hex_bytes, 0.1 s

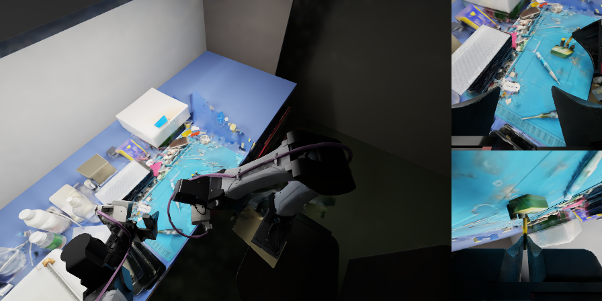R -107 642 307, -36 78 51, -93 -30 -20, 6. L -258 602 172, 11 31 95, 99 1 -11, 87. Camera 703, 0 83 55, 100 0 0

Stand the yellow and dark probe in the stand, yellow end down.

8007F2804800800800FFF800800800800800800000
